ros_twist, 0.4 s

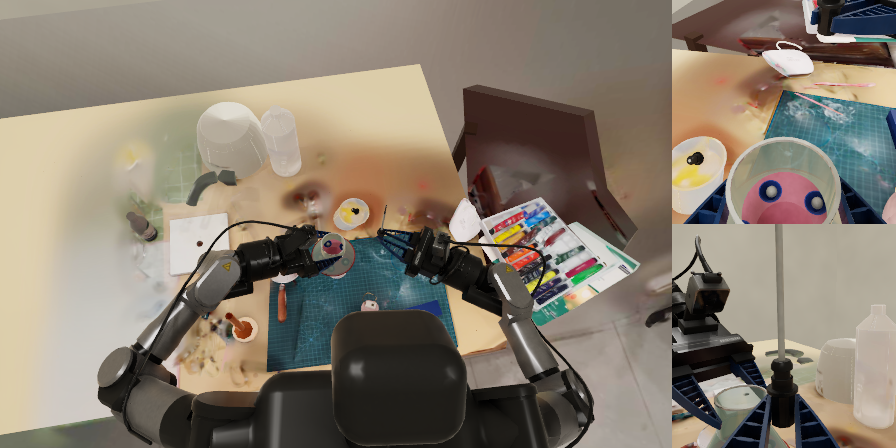R 409 -76 227, 41 90 14, 91 -42 0, 14. L 406 42 174, 31 -87 -38, -94 -34 1, 59. Camera 19 37 1217, 39 -1 -92, -3 -100 -1

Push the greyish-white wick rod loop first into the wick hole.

right_twist: {linear: {x: 0.000, y: 0.000, z: 0.000}, angular: {x: 0.00, y: 0.00, z: 0.00}}
right_gripper: {position: 0.000}
left_twist: {linear: {x: 0.040, y: 0.108, z: 0.156}, angular: {x: 0.00, y: 0.00, z: 0.00}}
left_gripper: {position: 0.017}
